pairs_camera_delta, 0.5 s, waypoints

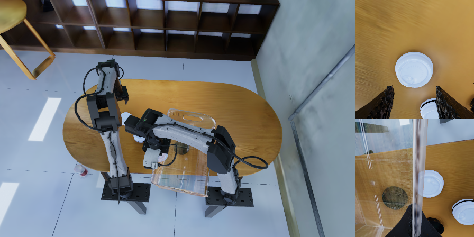R -75 145 851, 8 53 84, -98 -12 17, 3. L -299 -78 1049, -2 54 84, 94 -27 20, 49. Camera 956, 2 -54 -84

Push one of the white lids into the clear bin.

R: position x=-27 y=+73 z=-47 rotation rx=-0.7 ry=-5.2 rz=-6.4 grip=-3 | L: position x=+0 y=+0 z=+0 rotation rx=+0.0 ry=+0.2 rz=-0.1 grip=-1
